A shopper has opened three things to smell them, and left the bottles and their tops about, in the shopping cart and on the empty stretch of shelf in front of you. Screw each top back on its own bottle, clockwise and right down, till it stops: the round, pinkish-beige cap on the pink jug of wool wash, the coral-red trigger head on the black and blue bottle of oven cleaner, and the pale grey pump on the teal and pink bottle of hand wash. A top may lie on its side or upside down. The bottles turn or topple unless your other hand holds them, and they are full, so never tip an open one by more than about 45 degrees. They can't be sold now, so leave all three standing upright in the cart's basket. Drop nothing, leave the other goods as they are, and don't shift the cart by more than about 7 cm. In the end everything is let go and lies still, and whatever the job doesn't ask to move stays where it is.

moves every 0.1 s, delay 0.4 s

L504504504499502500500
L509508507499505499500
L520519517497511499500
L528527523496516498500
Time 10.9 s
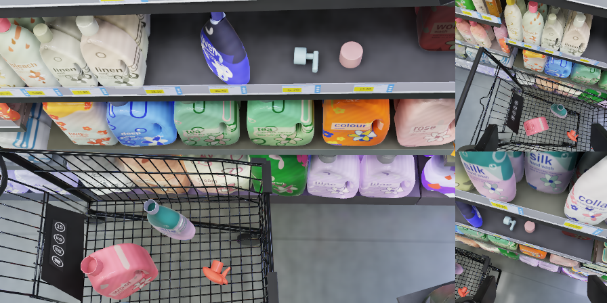C567 R564644362488587548597499525087 L384647316490588547597498524087

L539536531495520499500
L543539533495522499500
L547541535495523499500
L546541535496523499500
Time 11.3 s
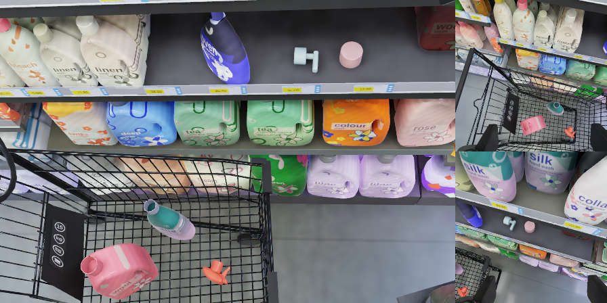C567 R564644362488587548597499525087 L390653321497589545599498512087

L547541534497521500500
L548541533497521501500
L549540532498520501500
L549540532498521502500
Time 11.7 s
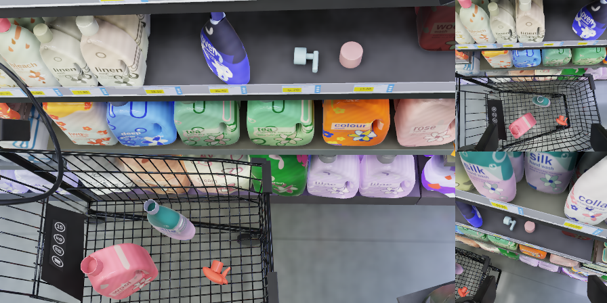C567 R564644362488587548597499525087 L406667333510592538599496484087

L549540531500519502500
L549541530500519502500
L549540530501518502500
L550540530501519503500
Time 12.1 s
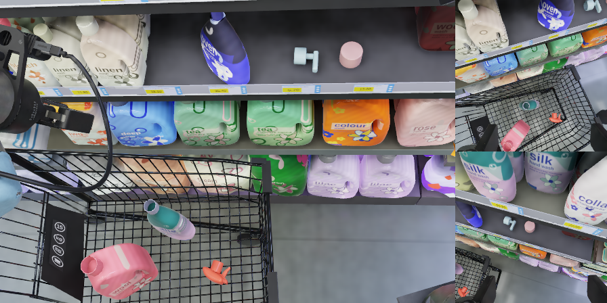C567 R564644362488587548597499525087 L426684347519593532590497457087

L551540529502518503500
L551539529503517503500
L551539529504516503500
L551539529504515504500
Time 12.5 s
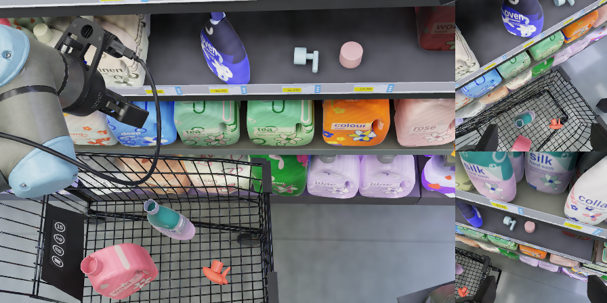C567 R564644362488587548597499525087 L442697356523593528579499439087

L551540528505515504500
L552539528505514504500
L552539528506513503500
L552539528507512503500
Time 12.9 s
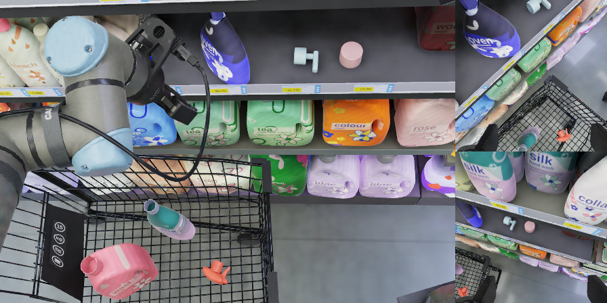C567 R564644362488587548597499525087 L461712366525593527565505424087

L552539527507510502500
L552539527507509502500
L553538529507506501500
L553538529507505501500
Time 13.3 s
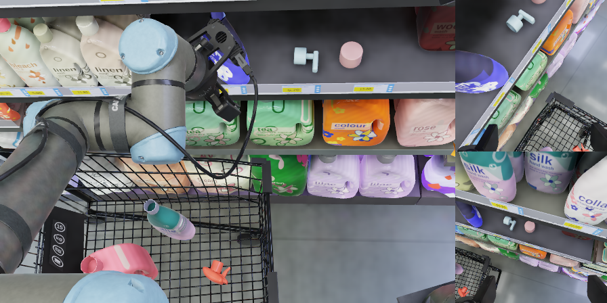C567 R564644362488587548597499525087 L480726376525592529551513415087

L553536530506501499500
L552536531505498497500
L552534534504491493500
L553532536502486490500
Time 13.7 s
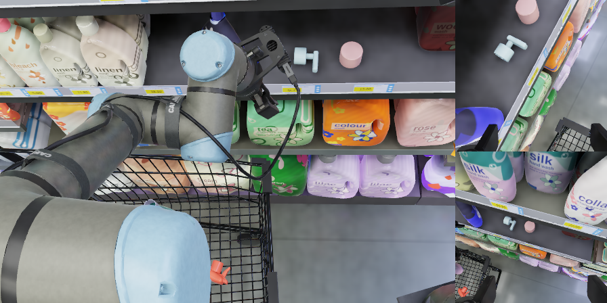C567 R564644362488587548597499525087 L499740386527590535542522412087

L553528539499480486500
L553525541497476483500
L546519537497476482500
L540515532496478483500
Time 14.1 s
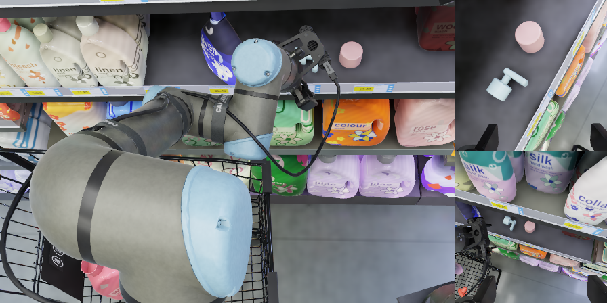C567 R564644362488587548597499525087 L518753398529586542551523417087

L525509521497485488500
L517506514498490493500
L506503505499496497500
L503501503
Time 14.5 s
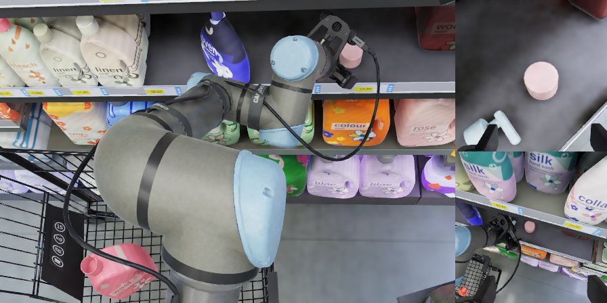C567 R564644362488587548597499525087 L535760412534581548576506435087

hold
hold
hold
L501503503501500500479
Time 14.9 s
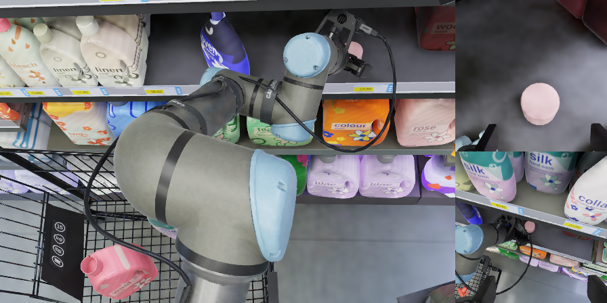C567 R564644362488587548597499525087 L539762415535580549582500442087

L504506506501500500479
L508512512501500500479
L511517515500500500493
L511521516
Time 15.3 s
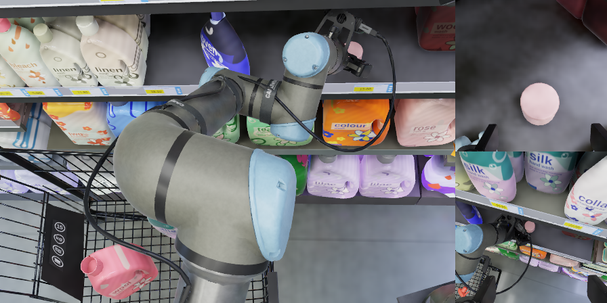C567 R564644362488587548597499525087 L539762415535579549582500442087

L511521515
L510519512
L509517511
L506512507
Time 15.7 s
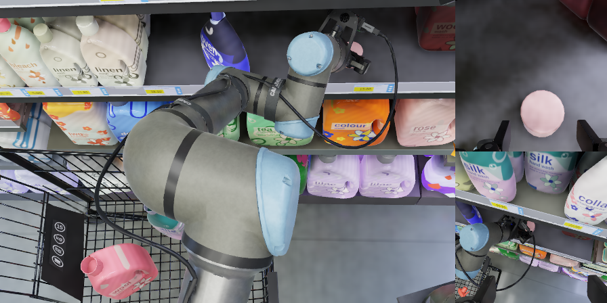C567 R564644362488587548597499525087 L542768420535579550582500442066

L504508505
L502504501
hold
hold
